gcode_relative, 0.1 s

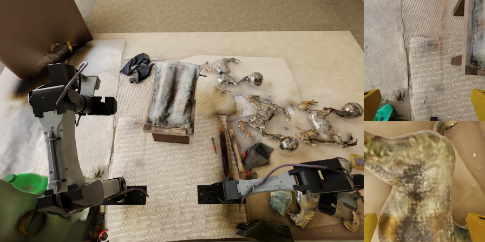R -22 -727 72, -30 -28 -91, -86 49 14, 94. L 275 259 453, 48 -1 -88, -2 -100 0, 94. Camera -92 -49 1026, 47 0 -88, -1 -100 -1

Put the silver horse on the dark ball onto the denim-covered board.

T1 G91 G1 X-1.3 Y-1.6 Z-3.7 A-0.2 B0.1 C-0.5 S94.0
T2 G91 G1 X0.0 Y0.0 Z0.0 A0.0 B0.0 C0.0 S94.0
